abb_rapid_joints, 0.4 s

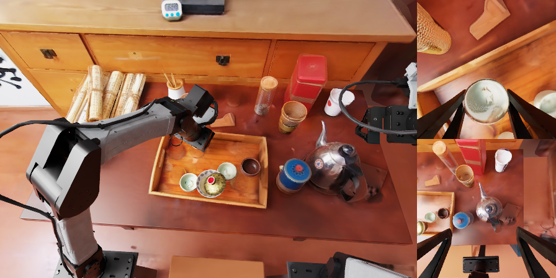R joints -12 76 98 -85 -6 -10, 268 -349 312, 47 0 -88, -1 -100 -1, 98. L joints -35 113 84 -40 -2 -5, 377 57 72, 32 -17 -93, -48 -88 0, 61. Camera -17 -1 709, 53 4 -85, 5 -100 -1
T_ROB_R: MoveAbsJ [-12.1,75.9,97.7,-84.6,-5.8,-10.1], vmax, fine, tool0;
T_ROB_R: g_MoveTo 98.2;
T_ROB_L: MoveAbsJ [-34.8,113.2,84.0,-39.7,-2.3,-5.5], vmax, fine, tool0;
T_ROB_L: g_MoveTo 60.8;

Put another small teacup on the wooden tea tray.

T_ROB_L: MoveAbsJ [-35.2,115.6,85.4,-37.2,-2.1,-5.1], vmax, fine, tool0;
T_ROB_L: g_MoveTo 57.9;
